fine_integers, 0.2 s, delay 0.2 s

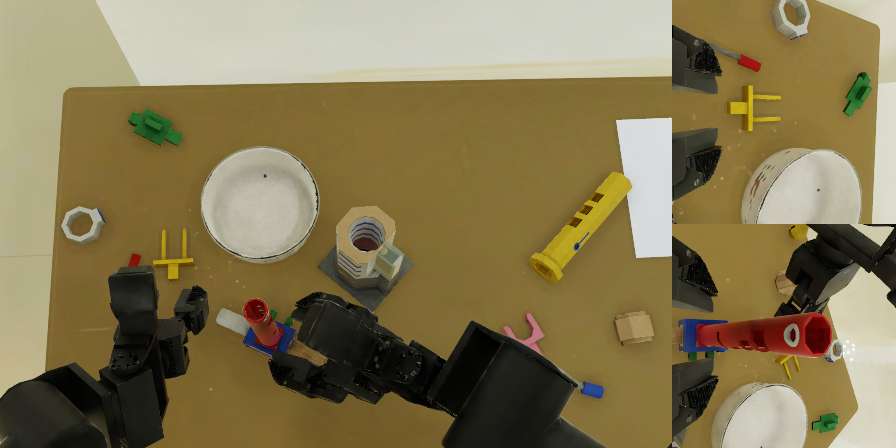R 300 27 143, 35 61 -71, 87 -49 0, 43. L 382 184 55, 62 -3 -79, -4 -100 1, 32. Camera 154 -16 1156, 27 -3 -96, -10 -100 0
30044,2679,14267,-22429,-13036,-9218,4301,38169,18448,5543,29461,-507,10215,3225

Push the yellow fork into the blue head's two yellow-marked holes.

30700,3886,12663,-22423,-12910,-9305,4316,39612,18663,3882,29489,-463,10264,3134
